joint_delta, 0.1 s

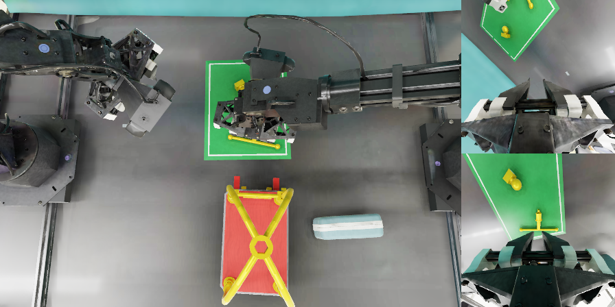R joints -6 27 -1 -6 65 98, 63 -18 57, 9 -2 -100, -19 -98 1, 15. L joints 17 -15 41 14 50 50, 127 194 141, 25 -19 -95, -73 61 -31, 30. Camera -134 3 680, 23 5 -97, 2 -100 -4

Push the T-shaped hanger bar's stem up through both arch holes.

R500500502491498503501 L500500500500500500501
